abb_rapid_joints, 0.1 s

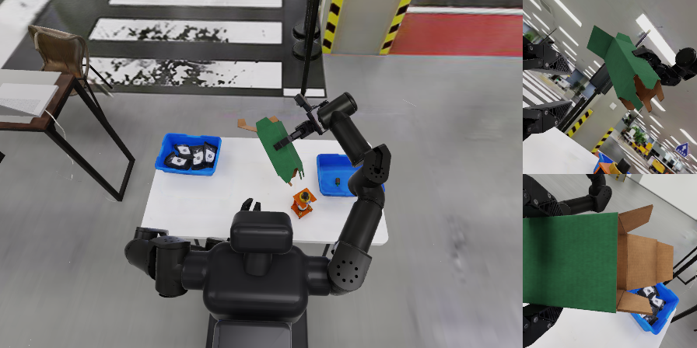R joints -97 -27 80 -57 -60 71 78, 519 -52 387, -24 77 -59, 68 -30 -67, 93. L joints -33 46 -101 -123 -5 31 76, 346 34 223, 92 -32 24, -3 -66 -75, 40. Camera -150 -28 1323, 50 3 -86, 5 -100 -1
T_ROB_R: MoveAbsJ [-96.8,-26.8,80.2,-56.8,-59.9,70.7,77.9], vmax, fine, tool0;
T_ROB_R: g_MoveTo 93.1;
T_ROB_L: MoveAbsJ [-33.4,45.7,-101.2,-123.2,-5.0,31.4,76.3], vmax, fine, tool0;
T_ROB_L: g_MoveTo 40.1;

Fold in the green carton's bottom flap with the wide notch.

T_ROB_R: MoveAbsJ [-95.0,-30.7,75.6,-59.9,-66.6,72.9,69.7], vmax, fine, tool0;
T_ROB_R: g_MoveTo 52.2;
T_ROB_L: MoveAbsJ [-33.6,41.4,-100.0,-120.7,-7.5,35.2,77.1], vmax, fine, tool0;
